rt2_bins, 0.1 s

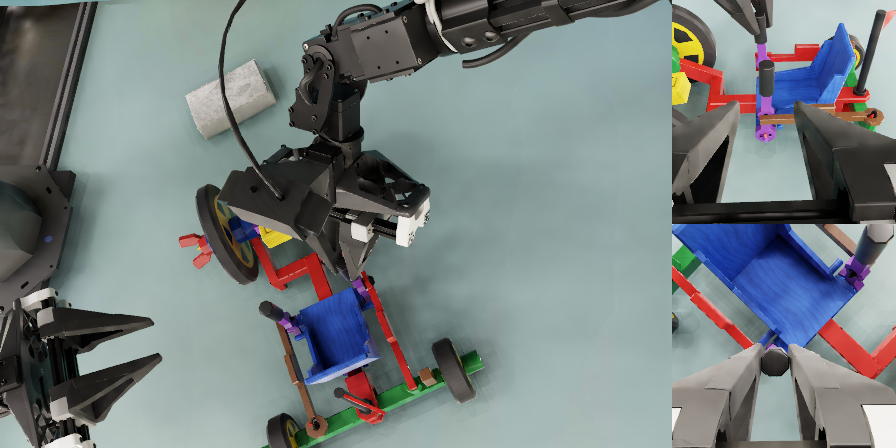R -58 -29 121, -55 14 -82, 32 95 -5, 13. L -155 141 168, 44 -86 -25, -89 -45 1, 29. Camera -244 -205 707, 34 29 -89, 10 -96 -27

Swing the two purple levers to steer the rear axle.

0 128 128 128 128 128 128 142 128 128 128 128 128 128 141
